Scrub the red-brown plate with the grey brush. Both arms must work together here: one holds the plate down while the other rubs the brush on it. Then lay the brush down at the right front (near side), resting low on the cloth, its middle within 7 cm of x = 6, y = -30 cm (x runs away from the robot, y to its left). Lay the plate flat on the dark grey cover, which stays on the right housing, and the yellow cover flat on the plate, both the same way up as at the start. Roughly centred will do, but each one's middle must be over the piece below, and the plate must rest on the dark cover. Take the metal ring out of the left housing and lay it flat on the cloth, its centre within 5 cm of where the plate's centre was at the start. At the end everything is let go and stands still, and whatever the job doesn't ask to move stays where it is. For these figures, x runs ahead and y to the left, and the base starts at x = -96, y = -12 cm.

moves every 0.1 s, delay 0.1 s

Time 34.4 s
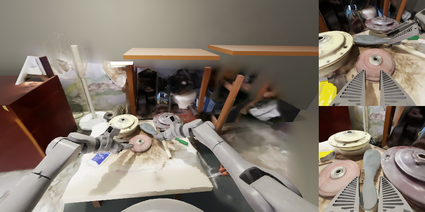C530 R498655421444561556571501571055e561595290 L457656396546564562580500440038e401591262 E500530

R488510510 L503512508
R493503507501500500496 L501509502
R497500503501500500496 L500506499
R499500501500500500460 L499504498
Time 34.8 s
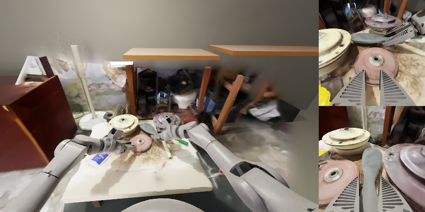C530 R494659424444561557572501570052e556592293 L459660399546563562580500440038e404592265 E500530

R499501500500500499460 L499504498
R499500500500499499464 L499504498
R499500500500499500466 L499504498
R500500499500500500466 L498504498
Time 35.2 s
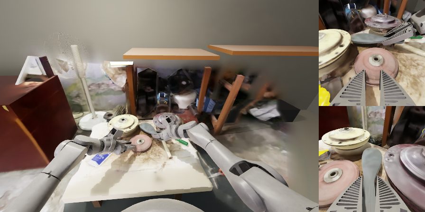C530 R494660424444561556571500570035e555592293 L459660399546563563580500440038e404592264 E500530

R499500499500500500466 L498504498
R500493498 L498504498
R501486497 L498504497
R501484486 L498504497
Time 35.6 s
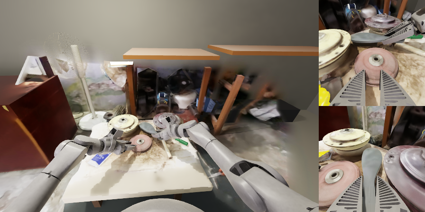C530 R494657424444561557571500570035e556592292 L459660399546563563580500440038e404592264 E500530

R501487474 L499504498
R499494466500504501490 L499504498
R496498464501509501490 L498504497
R493503468500507501490 L498504497
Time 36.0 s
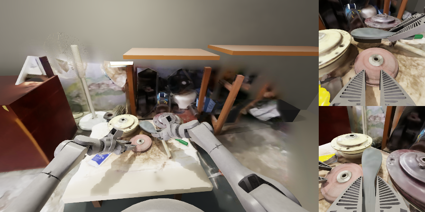C530 R494651416447560560574499567035e559599284 L459660399546563563580500440038e404592264 E500530

R492503472499506502490 L499504498
R494500477500507501490 L499504498
R492500478500507501490 L499504498
R493500482500506501490 L499504498
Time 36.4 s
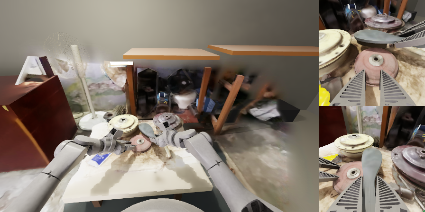C530 R491650406452559565581500559035e556605271 L459660399546563563580500440038e404592264 E500530

R495500486500504501490 L499504498
R497499489500503501490 L498504498
R498499491 L498504498
R498498493500502500490 L499504498
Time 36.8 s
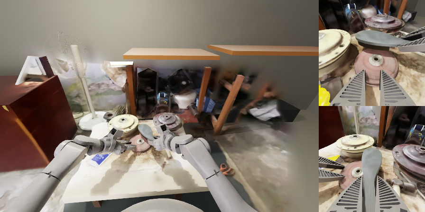C530 R489649401455558568584500555035e552607265 L459660399546563563580500440038e404592264 E500530

R499498494 L499504498
R497498494500501501490 L498504498
R498499494 L498504498
R499498494500502500490 L499504497
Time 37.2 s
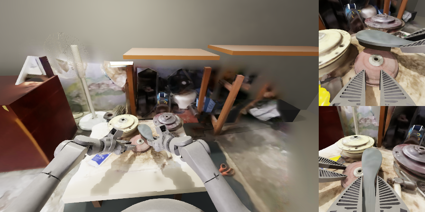C530 R489648400456557569585500553035e551608262 L459660399546563563580500440038e404592264 E500530

R500499496 L499504498
R498500497 L498504498
R499501498 L498504497
L499504498
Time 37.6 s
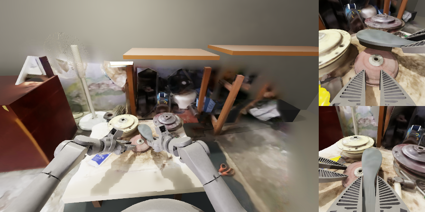C530 R489648399457557570586501552035e550608261 L459660399546563563580500440038e404592264 E500530

L499504498
L498504498
L498504498
L499504498
L499504497
L498504498
L498504498
L499504497
L499504498
L498504498
R500506500 L498504497
R501512501 L499504498
R501518501 L499504498
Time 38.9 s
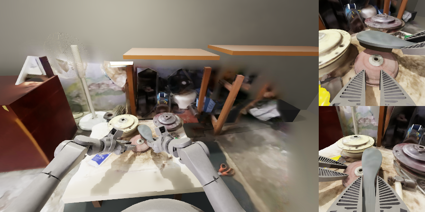C530 R488649398457557570586501552035e550608260 L459660399546563563580500440038e404592264 E500530

R502521501 L498504497
R501517501 L498504497
R501511501 L499504498
R495505497 L499504498
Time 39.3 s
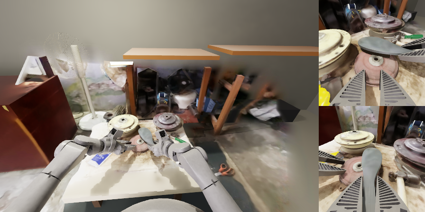C530 R489656399457557570586501552035e550608259 L459660399546563563580500440038e404592264 E500530

R491504492 L498504497
R482503486 L498504497
R478502483 L499504498
R480502484 L499504498
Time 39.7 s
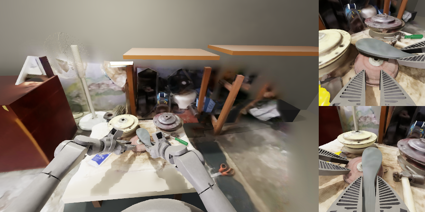C530 R484656396458557570586500552035e548609257 L459660399546563563580500440038e404592264 E500530

R486502488 L498504497
R498502496 L498504497
R508502503499500500490 L499504498
R519502509 L499504498
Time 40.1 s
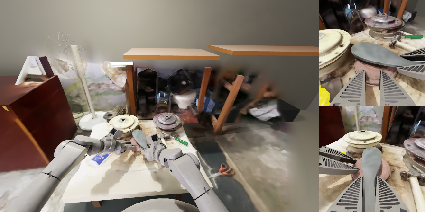C530 R479656392457557570586500552035e545609254 L459660399546563563580500440038e404592264 E500530

R526502514499500499490 L498504497
R523502512 L498504497
R517502509 L499504498
R504502500 L499504498
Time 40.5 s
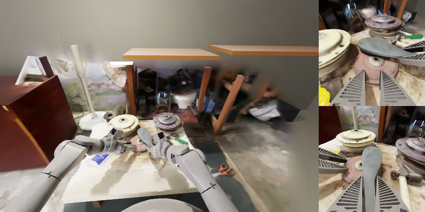C530 R488657397458558570586500552035e549609258 L459660399546563563580500440038e404592264 E500530

R495502495498500500490 L498504497
R484502488 L498504497
R476502483 L499504498
R480502484 L499504498
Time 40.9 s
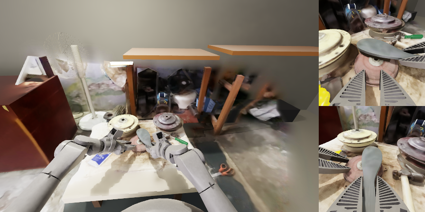C530 R485657395458559569586500552035e548609257 L459660399546563563580500440038e404592264 E500530

R486502488 L499504498
R499502496 L499504497
R508502502 L499504497
R519502509499500499490 L499504498
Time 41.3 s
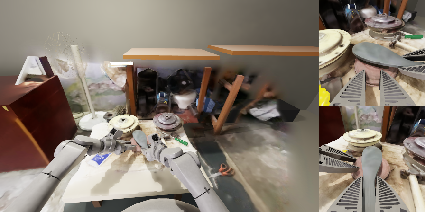C530 R481657391458559569586500552035e546609255 L459660399546563563580500440038e404592264 E500530

R526502514 L498504498
R523502512 L498504497
R517501509 L499504498
R504501501 L499504498
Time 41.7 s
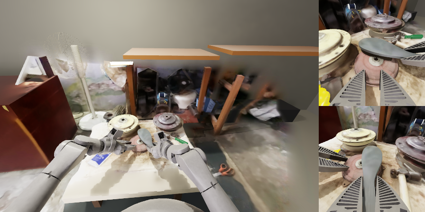C530 R489657396459559569586500552034e549609258 L459660399546563563580500440038e404592264 E500530

R494501495499500500490 L499504497
R482501487 L498504497
R477502484 L498504498
R480502485499500500490 L499504498
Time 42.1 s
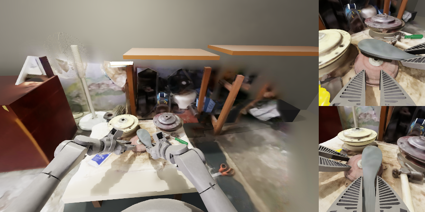C530 R485657393459560569586500552034e548609257 L459660399546563563580500440038e404592264 E500530

R486501488 L499504497
R498501496 L499504497
R508502503499500500490 L498504498
R519501510 L498504498
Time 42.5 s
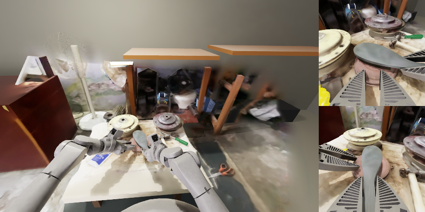C530 R481657390459560568586500552034e545609255 L459660399546563563580500440038e404592264 E500530

R526501514 L499504497
R522501512499499499490 L499504497
R516501509 L499504498
R504501501 L498504498
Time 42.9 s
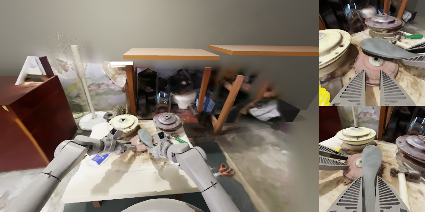C530 R489657395459561568585499552034e549609258 L459660399546563563580500440038e404592264 E500530

R494502495 L498504497
R483502487498500500490 L499504497
R477502483 L499504498
R480502484 L498504498
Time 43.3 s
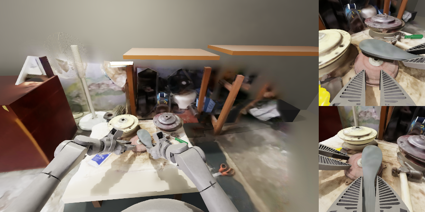C530 R486657392459562567585499552034e548609257 L459660399546563563580500440038e404592264 E500530

R486502488 L498504497
R499502496 L499504497
R508502502 L499504498
R519502509 L498504498
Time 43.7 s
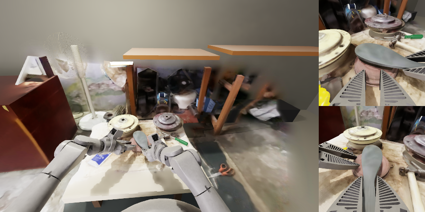C530 R482657389459562567585500552034e546608255 L459660399546563563580500440038e404592264 E500530

R526501514 L498504497
R523501513 L499504497
R516501509499500499490 L499504498
R503501501 L498504498
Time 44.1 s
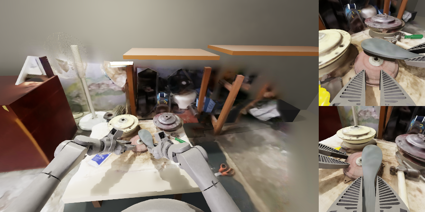C530 R490657394460562567585500552034e549609258 L459660399546563563580500440038e404592264 E500530

R494501495 L498504497
R483502488 L499504497
R478502484 L499504498
R480502484498500500490 L498504498
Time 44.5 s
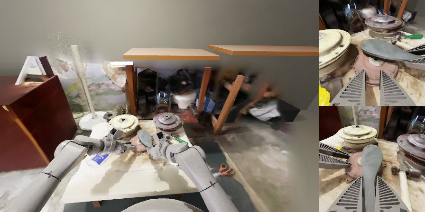C530 R487657391460563567585499552034e548609257 L459660399546563563580500440038e404592264 E500530

R486502488 L498504497
R498502496 L499504497
R508502502 L499504498
R519502509 L498504498
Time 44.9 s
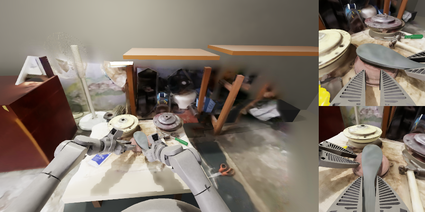C530 R483657388460564566585500552034e545608256 L459660399546563563580500440038e404592264 E500530

R526502514 L498504497
R518501510 L498504497
R512501506 L498504498
R511501505 L499504497
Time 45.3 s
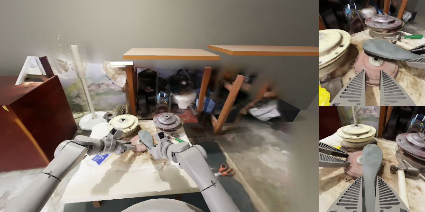C530 R490657392460564566586500552034e549609258 L459660399546563563580500440038e404592264 E500530

R509495505 L499504497
R503489502 L498504498
R500479501 L498504498
R499471501 L499504497
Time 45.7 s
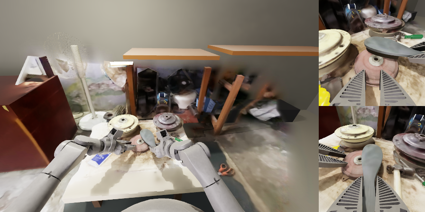C530 R493655393461565566586499552034e550608260 L459660399546563563580500440038e404592264 E500530

R498479502 L498504497
R498491502 L498504498
R499498501 L499504498
R499498501 L499504497
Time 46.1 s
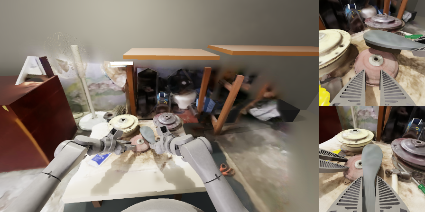C530 R493649393461564566586499552034e550608261 L459660399546563563580500440038e404592264 E500530

R499498501 L498504497
R499498501 L498504498
L498504497
L498504497
L499504497
L499504498
L498504498
L498504497
L499504497
R509500493499502500490 L499504497
R518500486499503500490 L498504498
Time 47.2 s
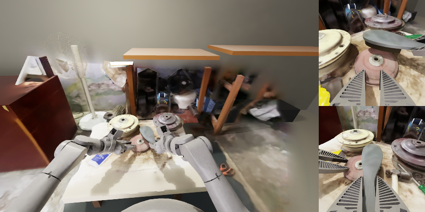C530 R493648393460564566586500551034e550608261 L459660399546562563580500440038e404592264 E500530

R526503479499505499490 L498504498
R530504476499506499490 L499504497
R530505477499506499490 L499504497
R531505477499506499490 L498504498
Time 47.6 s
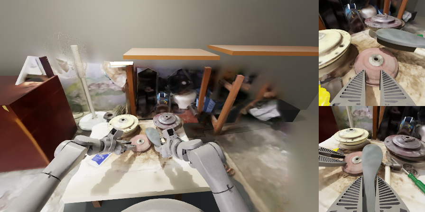C530 R502648386464565567589501546034e552610253 L459660399546563563580500440038e404592264 E500530

R532504476499506499490 L498504498
R532504476500506498490 L499504497
R532505476500506498490 L499504497
R532505475499506499490 L498504498
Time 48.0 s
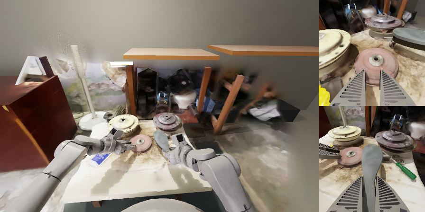C530 R514648377470565570592501539034e554611242 L459660399546563563580500440038e404592264 E500530

R532504475499506499490 L498504498
R532506475499506499490 L498504497
R532509475499505499490 L499504497
R528508479499505499490 L499504498
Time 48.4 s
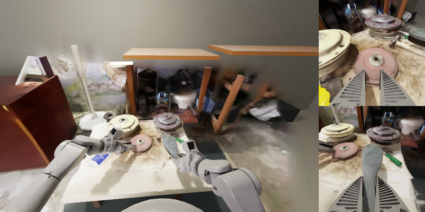C530 R526649368476566571595501532034e556611231 L459660399546563563580500440038e404592264 E500530

R523514480 L498504498
R523520481 L498504497
R514517485 L498504497
R509518488 L498504497
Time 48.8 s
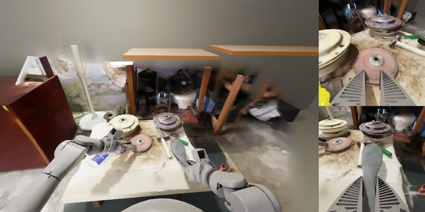C530 R536654362479566572596500528034e559610221 L459660399546562563580500440038e404592264 E500530

R509520490 L499504498
R506519492 L499504498
R501513495 L498504497
R500506498500501500517 L498504497
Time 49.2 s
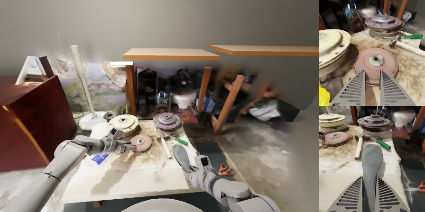C530 R539661359479566572596500528034e561608216 L459660399546562563580500440038e404592264 E500530

R500503498500501500517 L499504497
R500502498500500500516 L499504497
R500501498 L498504498
R501489496 L498504498
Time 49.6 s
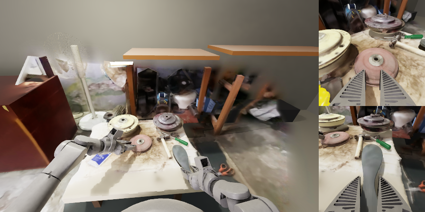C530 R539662359479566572596500528049e561608215 L459660399546562563580500440038e404592264 E500530

R501476494 L498504497
R501471493 L499504497
R501469495 L499504497
R501481497 L498504498
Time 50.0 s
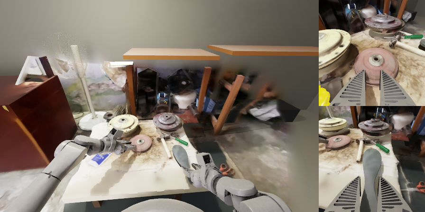C530 R539653357479566572596500528049e561608216 L459660399546562563580500440038e404592264 E500530

R500493499 L498504498
L499504497
L498504497
L498504498
L499504497
L498504497
L498504498
L499504498
L498504497
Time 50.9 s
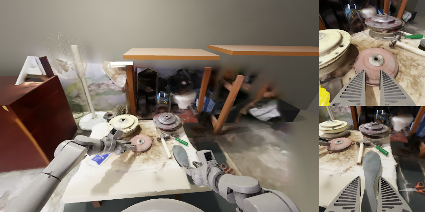C530 R539649356479566572596500528049e561609217 L459660399546562563580500440038e404593264 E500530

L498504497
L498504497
L499504497
R497500503500503502500 L499501498498497498500
R494500507500505505500 L498498498498494495500
R491501511499508509500 L499492498497490491500
R489500515499510511500 L502489497496487488500
R488499518500511512500 L503490497496486487500
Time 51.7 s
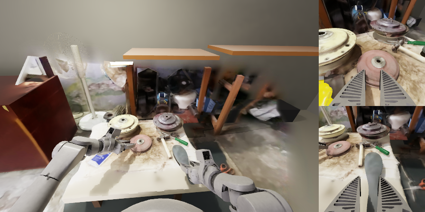C530 R536650359479565573597509521049e553608218 L458657400545560566586492449038e406595262 E500530

R487499518500511512500 L503493496497487487500
R487500517499511512494 L502497496497487487492
R486500517499511513494 L500500497496487487492
R486500518500512513490 L500502497496487487492
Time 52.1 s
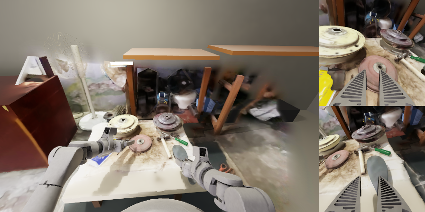C530 R530650365479562575597526506045e538605222 L457653400541555573591475467032e415602256 E500530

R487501517500512512494 L499501498497486487500
R487502516499511512491e483493508 L499502497496486487493
R487502515499511513494e488495508 L500502497496487486495
R491503517499511511492 L500501498497487486494
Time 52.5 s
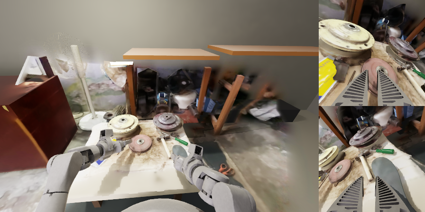C530 R523650372480559578590543491032e527601225 L454653400536551578590457487022e426608252 E500530

R489502517499511512494 L500501499497486487500
R487501517499512512491 L500501499497487487494
R489502516499512511494 L500501498497487486500
R488502516499511511492e503503505 L499501499497487486494
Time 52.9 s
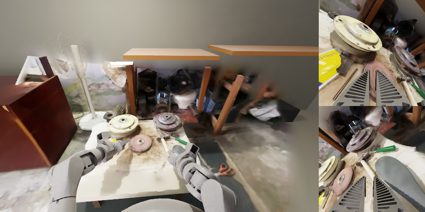C530 R518651378482557580579557477020e522598228 L452653400528548583581442506014e439611249 E500530

R488502516499511512494e503503506 L501499500497487486500
R490503516499511511493 L500498500497487487500e524501496
R489503516499511511500 L501497501497487487500e519500495
R487502517499511512491e501502509 L494501500497486488492
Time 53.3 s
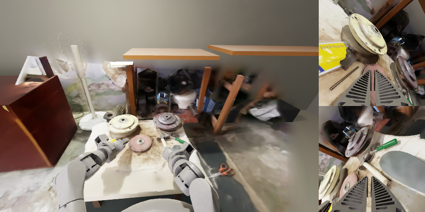C530 R512652384485555582564569465007e521598230 L451652401521547586566428523008e451611248 E500530

R489503517499511511494e502503510 L494501500497486487492
R491504517499511510500 L497499501498486487500
R489504516499512511500 L498499502498486487500e515498495
R487503516499512512500e500501514 L497502501498486487500e503500491
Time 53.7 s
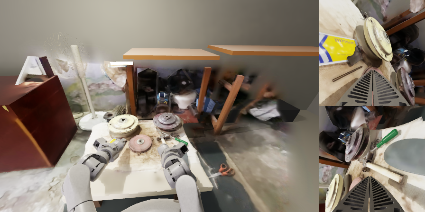C530 R506653391488554583545578456000e521598235 L449652401512547587546420537000e461610248 E500530

R489504516499511512500e502502516 L494509497497486488500
R492505517499511511500 L493510497496486488500
R491504515499510510500 L496508498496487488500
R493500511500507507500e503502512 L496506497498492493500e494501495
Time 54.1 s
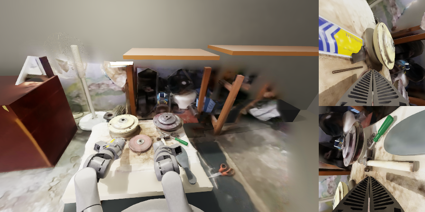C530 R501654396491554584526582450000e520598240 L448653402505549587526415546000e463610246 E500530

R496500509500506505500e504503511 L496506497498493494500e495501495
R499504508500506505500 L494507496498493494500
R497503508500505505500 L497505498498494494500
R497502507500505504500 L499504498498495495500
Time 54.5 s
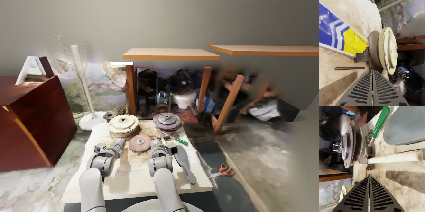C530 R497655400493553584513584448000e520598245 L446654402499551586511414550000e462611245 E500530

R499501505499504503500e508505509 L499501500499496496500e489502497
R498500504500503503500e511507508 L500501500499497497500e484503496
R505502505500503501500 L494507496498496498500
R501502505500503502500 L497505497499496497500
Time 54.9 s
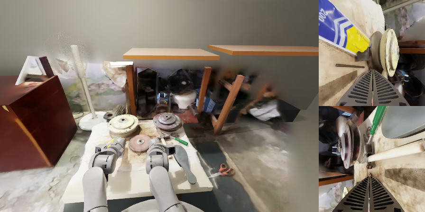C530 R496655402495553584506585447000e521599248 L446654402497552586503415552000e460611245 E500530

R498500505500503503500 L500504497499497496500e490502497
R500501503500503502500e509505508 L500503498499498497500e483503497
R502501502e512507506 L495506496
R510503503 L498504497
